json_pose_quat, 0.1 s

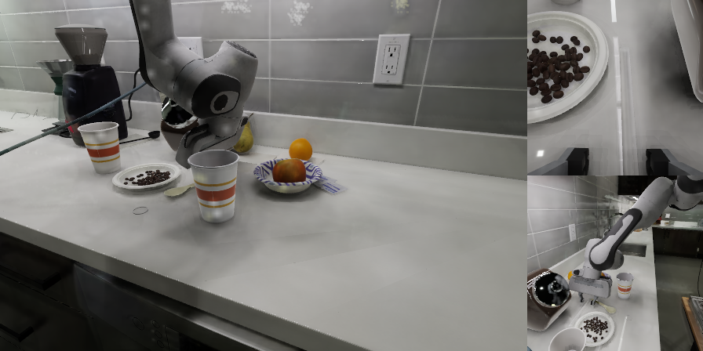R 602 62 28, 2 40 -91, 100 -4 0, 42. Camera 52 -349 296, 83 38 -41, 42 -91 0
{"arm": {"position": [0.602, 0.062, 0.028], "rotation": [0.144, -0.707, -0.676, -0.149], "gripper": 0.042}}

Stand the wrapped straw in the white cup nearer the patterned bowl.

{"arm": {"position": [0.612, 0.063, 0.017], "rotation": [0.145, -0.700, -0.681, -0.156], "gripper": 0.044}}
